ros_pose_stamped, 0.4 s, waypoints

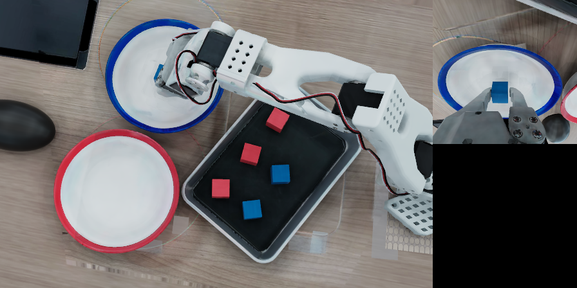R 308 -66 32, 36 -10 -93, 19 98 -3, 19. Camera 211 122 666, 4 -19 -98, -98 -19 0
pose: {position: {x: 0.3081, y: -0.0659, z: 0.0323}, orientation: {x: 0.091, y: 0.977, z: -0.031, w: 0.188}}
gripper: {position: 0.0190}

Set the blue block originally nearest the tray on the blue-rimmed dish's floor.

pose: {position: {x: 0.3054, y: -0.0634, z: 0.0212}, orientation: {x: 0.087, y: 0.978, z: -0.031, w: 0.187}}
gripper: {position: 0.0066}
